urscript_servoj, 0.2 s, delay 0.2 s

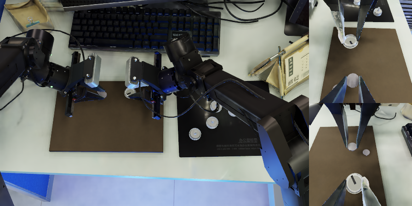R joints 32 127 90 -14 -43 -43, 384 77 73, 0 82 -57, 100 -1 -1, 24. L joints -2 118 83 -54 48 86, 377 165 73, -3 -75 -66, -100 -1 5, 18. Camera 23 -9 861, 38 4 -92, 3 -100 -3
servoj([0.5608, 2.2148, 1.5650, -0.2402, -0.7512, -0.7433]) # right
rq_move(185) # right
servoj([-0.0319, 2.0639, 1.4508, -0.9384, 0.8440, 1.4986]) # left
rq_move(201) # left

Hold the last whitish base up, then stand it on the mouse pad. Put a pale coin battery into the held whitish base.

servoj([0.5566, 2.2149, 1.5756, -0.2596, -0.7624, -0.7625]) # right
rq_move(216) # right
servoj([-0.0795, 2.0361, 1.4422, -0.8523, 0.9511, 1.4133]) # left
rq_move(223) # left
